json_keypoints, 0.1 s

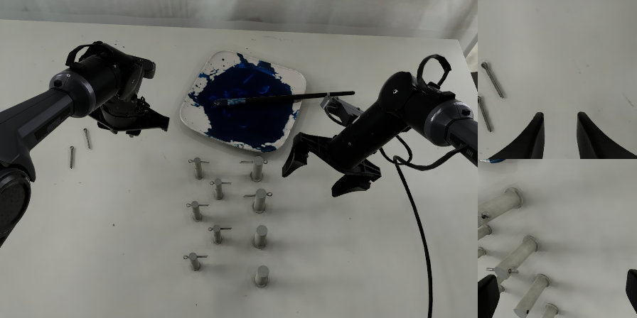R 319 -137 89, -14 45 -88, -15 -89 -43, 99. L 417 212 89, 20 18 -96, -11 -97 -20, 23. Camera 4 0 716, 49 -1 -87, 2 -100 2
{"right": {"points": [335.0, -190.3, 194.8, 327.6, -83.8, 114.1, 309.9, -189.7, 63.3]}, "left": {"points": [392.4, 190.5, 204.3, 414.2, 190.7, 84.4, 418.9, 232.4, 93.0]}}

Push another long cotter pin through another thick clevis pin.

{"right": {"points": [335.2, -190.3, 194.9, 327.8, -83.3, 114.4, 309.8, -190.1, 63.2]}, "left": {"points": [411.0, 219.8, 194.9, 429.6, 215.0, 74.5, 428.4, 257.8, 80.4]}}
